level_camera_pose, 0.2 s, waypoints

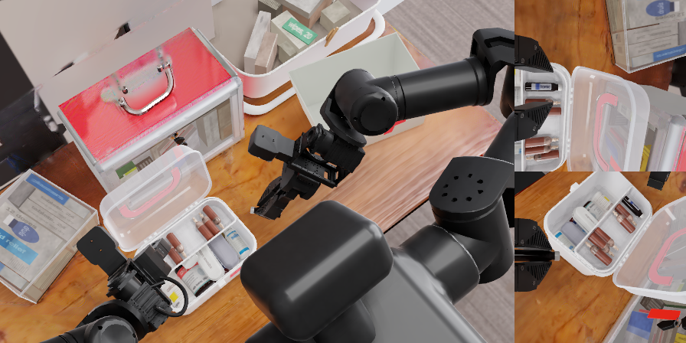R 16 1155 442, -44 89 -13, 15 21 97, 15. L -205 1126 332, -12 89 45, 74 -22 63, 39. Camera 1305, 0 91 41, 100 0 0
R504789360456589487515521597015 L449781333488589545574478563039

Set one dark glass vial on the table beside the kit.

R506789362456588486511521597000 L450782334488589545574478563045
